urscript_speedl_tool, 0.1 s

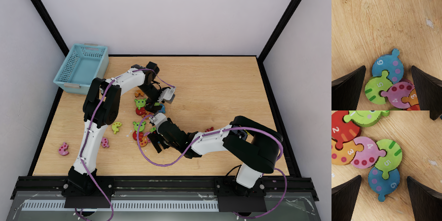R -24 830 337, -54 64 54, 72 2 70, 75. L -23 831 501, 58 78 -24, -39 1 -92, 76. Camera 849, 0 86 50, 100 0 0

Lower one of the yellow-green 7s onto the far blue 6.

speedl(in_tool([0.066, -0.001, -0.093, 0.04, 0.16, 0.04]), a=5) # right
rq_move(40) # right
speedl(in_tool([0.057, -0.003, -0.048, 0.09, -0.01, 0.07]), a=5) # left
rq_move(36) # left
